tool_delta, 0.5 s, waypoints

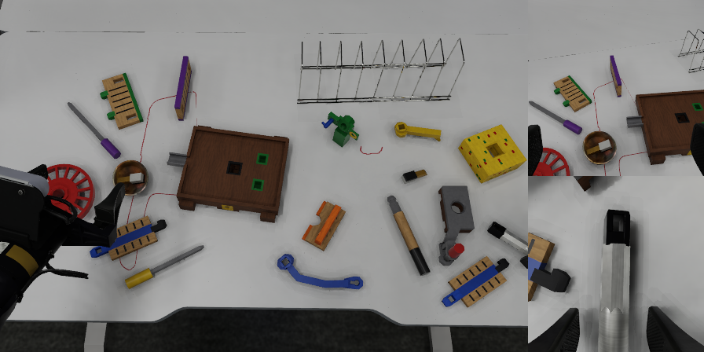R 454 833 242, -40 91 11, 59 17 79, 46. L -245 602 264, 23 46 86, 97 1 -26, 101. Camera 853, -1 91 42, 100 1 0

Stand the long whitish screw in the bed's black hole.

R501500498500500500454 L500500500500500500500
